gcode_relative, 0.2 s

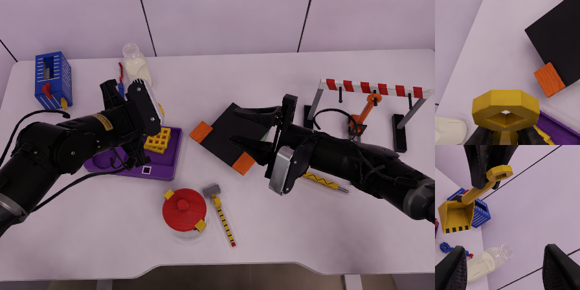R 296 -18 301, 41 91 -10, 59 -18 79, 43. L 338 138 275, 61 -39 -69, -79 -36 -50, 14. Camera -6 7 850, 44 2 -90, -1 -100 -3

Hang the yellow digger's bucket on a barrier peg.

T1 G91 G1 X0.5 Y0.1 Z-0.5 A0.0 B0.0 C0.0 S44.1
T2 G91 G1 X-9.7 Y-19.0 Z10.2 A2.1 B-3.7 C-6.9 S0.0
